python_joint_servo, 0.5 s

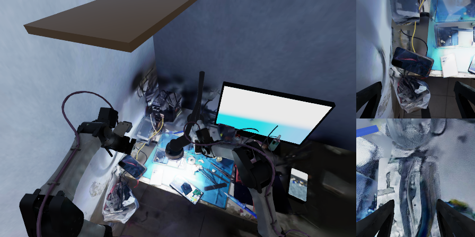R joints 27 129 82 -5 16 20, 502 -108 30, 64 2 -77, 3 -100 0, 52. L joints -4 86 83 -63 5 11, 343 275 240, 39 -11 -91, -26 -96 0, 90. Camera -95 20 879, 69 2 -72, 2 -100 -1
right.servo_j([0.466, 2.248, 1.425, -0.095, 0.276, 0.346])
right.gripper.move(0.052)
left.servo_j([-0.064, 1.495, 1.441, -1.104, 0.080, 0.189])
left.gripper.move(0.090)

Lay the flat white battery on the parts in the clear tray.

right.servo_j([0.443, 2.050, 1.408, -0.291, 0.256, 0.323])
right.gripper.move(0.061)
left.servo_j([-0.395, 1.293, 0.835, -0.595, -0.134, -0.231])
left.gripper.move(0.076)
